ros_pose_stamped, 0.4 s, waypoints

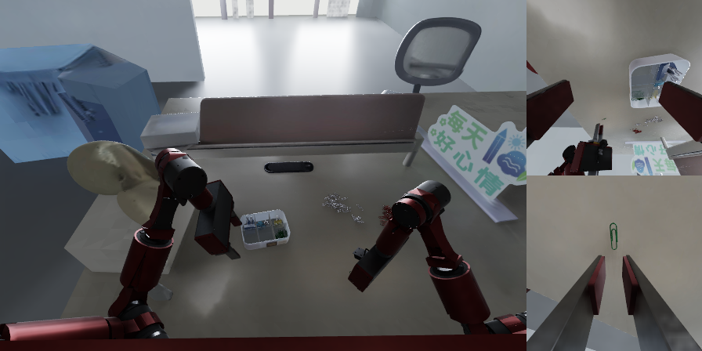R 377 -280 36, -1 1 -100, 63 -77 -1, 17. L 448 72 127, 0 -34 -94, 100 1 0, 92. Base. Head 0 45. Camera 92 -5 717, 71 0 -71, -1 -100 -1
right_pose: {position: {x: 0.3769, y: -0.2802, z: 0.0363}, orientation: {x: -0.942, y: -0.336, z: 0.001, w: 0.004}}
right_gripper: {position: 0.0174}
left_pose: {position: {x: 0.4479, y: 0.0716, z: 0.1274}, orientation: {x: 0.695, y: 0.698, z: -0.123, w: 0.122}}
left_gripper: {position: 0.0920}
base: {forward: 0.0000, left: 0.0000, turn_left: 0.000}
head: {pan: 0.000, tilt: 0.780}

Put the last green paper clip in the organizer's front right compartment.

right_pose: {position: {x: 0.3957, y: -0.2628, z: 0.0122}, orientation: {x: -0.941, y: -0.339, z: 0.000, w: 0.005}}
right_gripper: {position: 0.0176}
left_pose: {position: {x: 0.4479, y: 0.0715, z: 0.1274}, orientation: {x: 0.694, y: 0.699, z: -0.122, w: 0.122}}
left_gripper: {position: 0.0910}
